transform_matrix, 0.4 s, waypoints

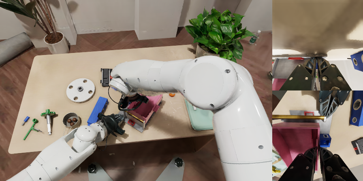R 499 -2 96, 23 -15 -96, 58 81 1, 3. L 445 68 16, 64 -52 -57, 63 78 0, 0. Camera 83 16 816, 53 -2 -85, -5 -100 0
right matrix: -0.782 0.580 0.228 0.499 0.560 0.814 -0.153 -0.002 -0.274 0.008 -0.962 0.096; gripper: 0.003
left matrix: -0.440 0.631 0.639 0.445 0.359 0.776 -0.518 0.068 -0.823 0.002 -0.568 0.016; gripper: 0.000

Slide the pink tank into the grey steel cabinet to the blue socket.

right matrix: -0.782 0.580 0.228 0.497 0.558 0.815 -0.158 0.000 -0.277 0.004 -0.961 0.105; gripper: 0.015
left matrix: -0.450 0.631 0.632 0.436 0.364 0.776 -0.515 0.074 -0.815 -0.002 -0.579 0.029
